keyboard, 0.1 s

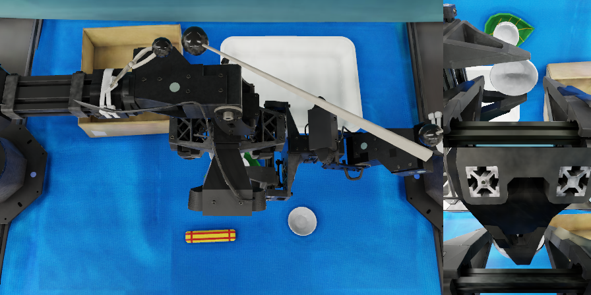R 7 587 168, -100 0 3, 3 1 100, 53. L 9 576 170, 0 100 0, -100 0 1, 67. Camera 798, 0 96 28, 100 0 0

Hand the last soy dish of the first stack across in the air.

R> d7 w1 x41 L> r7 s1 q1
